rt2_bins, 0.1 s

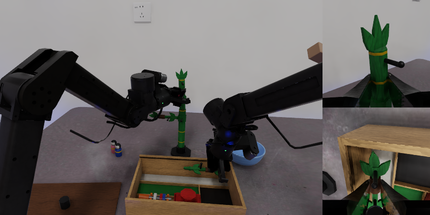R 361 -82 65, 32 18 -93, -94 -4 -33, 13. L 514 23 252, 83 -56 3, -56 -83 3, 20. Camera -195 -17 478, 92 14 -38, 15 -99 0

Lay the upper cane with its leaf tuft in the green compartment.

0 129 128 123 128 128 128 255 128 128 128 128 128 128 235
